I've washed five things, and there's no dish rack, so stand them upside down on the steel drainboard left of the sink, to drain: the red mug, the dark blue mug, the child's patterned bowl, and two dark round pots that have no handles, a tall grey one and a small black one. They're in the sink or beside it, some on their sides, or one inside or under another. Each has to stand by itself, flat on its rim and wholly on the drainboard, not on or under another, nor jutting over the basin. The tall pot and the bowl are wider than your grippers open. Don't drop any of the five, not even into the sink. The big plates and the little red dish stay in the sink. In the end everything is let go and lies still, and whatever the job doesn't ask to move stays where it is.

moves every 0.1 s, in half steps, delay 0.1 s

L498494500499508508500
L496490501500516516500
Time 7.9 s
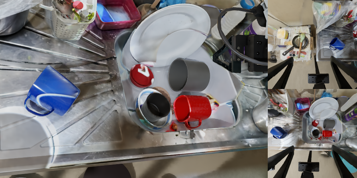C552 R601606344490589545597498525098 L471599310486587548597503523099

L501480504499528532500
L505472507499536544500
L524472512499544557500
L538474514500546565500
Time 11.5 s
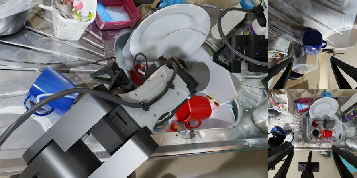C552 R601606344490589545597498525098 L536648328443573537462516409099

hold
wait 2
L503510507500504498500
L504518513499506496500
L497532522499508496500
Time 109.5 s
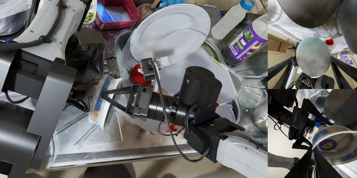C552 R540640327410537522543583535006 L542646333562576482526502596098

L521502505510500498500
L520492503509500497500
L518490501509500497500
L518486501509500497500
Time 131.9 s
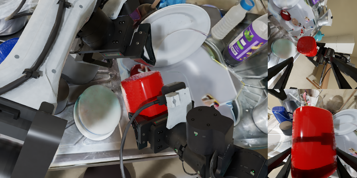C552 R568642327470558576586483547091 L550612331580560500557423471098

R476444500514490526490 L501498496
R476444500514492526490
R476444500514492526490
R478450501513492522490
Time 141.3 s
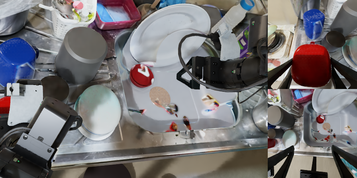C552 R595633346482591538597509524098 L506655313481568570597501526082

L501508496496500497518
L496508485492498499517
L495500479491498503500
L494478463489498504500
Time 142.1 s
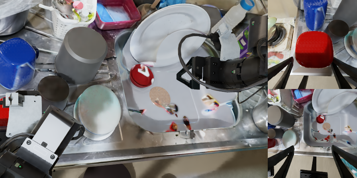C552 R595633346482591538597509524098 L507654305481576562597504525098

L484384461462530496500
L448392482461530488500
L425402499464532484500
L399430513471526477500
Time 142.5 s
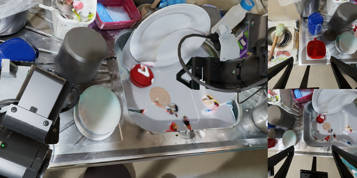C552 R595634346482591538597509524098 L500634305487582556597500523098

L391448522480524471500
L406470516492518470500
L425478511502514474500
L467478503507516483500
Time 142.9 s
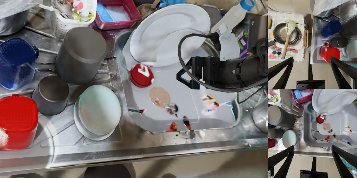C552 R595634346482591539597509524098 L477629309495590543595490531098

L488478502506514489500
L504476501507514495500
L508474501507512497500
L508474499506512499500
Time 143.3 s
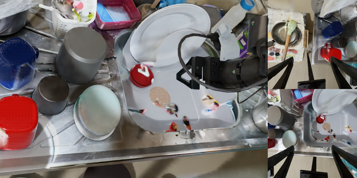C552 R595634346482591539597509524098 L472630310501590544594484530098

L506474499504510499500
L506474499504510499500
L506474499504510501500
L504480499504508501500
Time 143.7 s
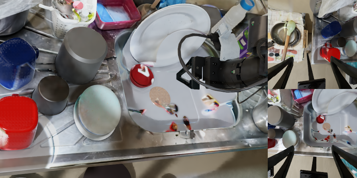C552 R595634346482591539597509524098 L473629310503589545595483528098

L504490499502506500500
L503494496
L502496500
L500496500
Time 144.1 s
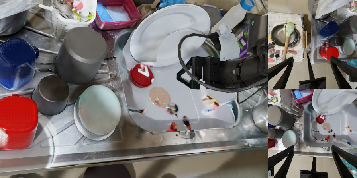C552 R595634346482591539597509524098 L473627310504589545595483524098

hold
hold
hold
hold
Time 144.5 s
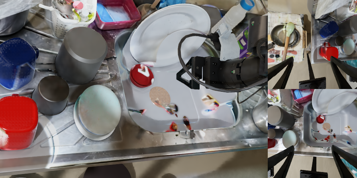C552 R595634346482591539597509524098 L473627310504589545596483524098

hold
hold
hold
hold
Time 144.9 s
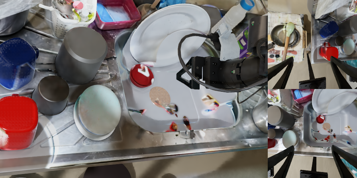C552 R595634346482591539597509524098 L473627310504589545596483524098

hold
hold
hold
hold
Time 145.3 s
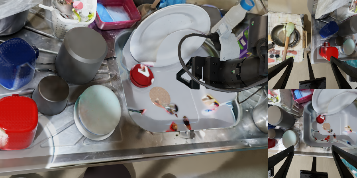C552 R595634346482591539597509524098 L473627310504589545596483524098

done
